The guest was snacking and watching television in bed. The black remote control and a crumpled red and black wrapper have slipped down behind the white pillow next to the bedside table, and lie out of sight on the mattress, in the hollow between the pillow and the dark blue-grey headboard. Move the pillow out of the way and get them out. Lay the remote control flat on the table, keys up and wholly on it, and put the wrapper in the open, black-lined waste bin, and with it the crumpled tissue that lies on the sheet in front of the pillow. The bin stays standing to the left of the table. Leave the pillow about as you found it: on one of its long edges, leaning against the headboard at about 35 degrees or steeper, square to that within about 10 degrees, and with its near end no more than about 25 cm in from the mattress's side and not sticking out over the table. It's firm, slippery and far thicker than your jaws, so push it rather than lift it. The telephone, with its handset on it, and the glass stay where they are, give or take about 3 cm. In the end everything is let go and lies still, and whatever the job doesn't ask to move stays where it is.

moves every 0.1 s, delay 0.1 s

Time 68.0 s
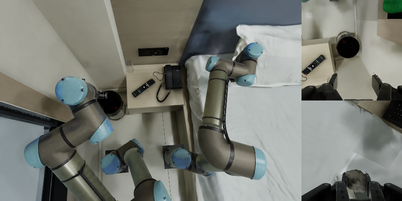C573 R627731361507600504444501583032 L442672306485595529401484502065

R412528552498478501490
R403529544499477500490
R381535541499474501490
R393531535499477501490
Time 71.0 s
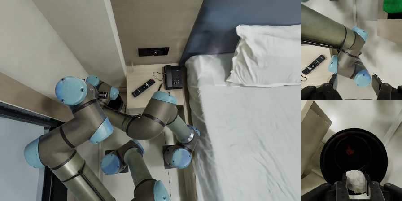C573 R424796343500600500418500442032 L442672306485595529401484502065

R491635505498500498490
R500647501
R508632496498500498490
R511591495
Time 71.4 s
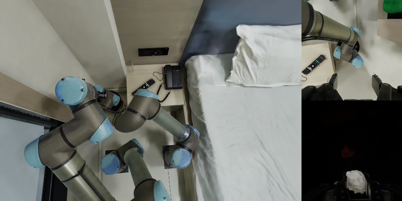C573 R422842344502600498419501442032 L442672306485595529401484502065

R507541497
R503510500
hold
hold
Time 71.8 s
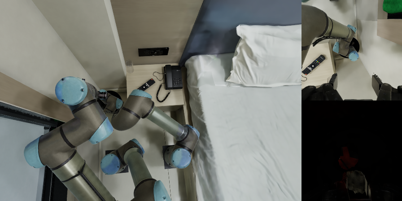C573 R424858343503600498419501442032 L442672306485595529401484502065

hold
R501498500500500500534
R500495500500500500534
R500495500500500500535
R500496500500500500527
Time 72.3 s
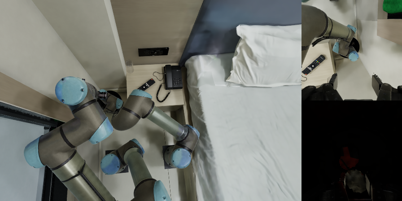C573 R424858343503600498419501442045 L442672306485595529401484502065

R500499500500500500515
hold
hold
hold
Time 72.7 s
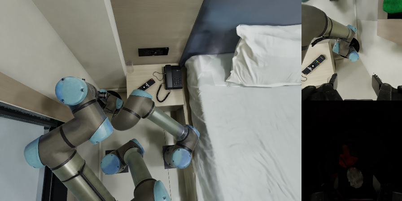C573 R424857343503600498419501442066 L442672306485595529401484502065

R498486501
R494452503
R491408504501500501500
R495376502502500502500
R502368498502500502500
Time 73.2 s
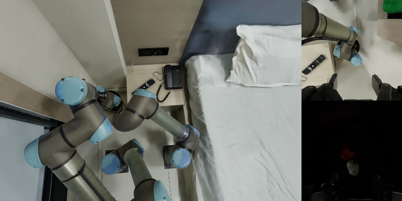C573 R422830344502600498419501442066 L442672306485595529401484502065

R509384494
R509421494501500501500
R506464496
R501492498
